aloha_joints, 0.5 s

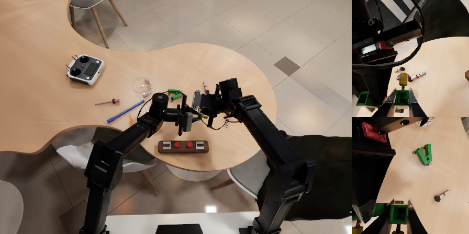R joints 15 111 98 -38 -20 -58, 484 -116 158, 44 48 -76, 90 -28 34, 16. L joints -30 129 94 14 58 67, 444 -101 144, 3 -98 -21, -68 13 -72, 16. Camera 48 6 877, 48 -1 -88, -3 -100 -1
[-0.518, 2.256, 1.649, 0.246, 1.011, 1.178, 0.18, 0.263, 1.944, 1.709, -0.669, -0.340, -1.004, 0.18]

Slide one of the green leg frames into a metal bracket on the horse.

[-0.516, 2.257, 1.653, 0.245, 1.013, 1.179, 0.43, 0.267, 1.944, 1.706, -0.668, -0.340, -1.000, 0.06]
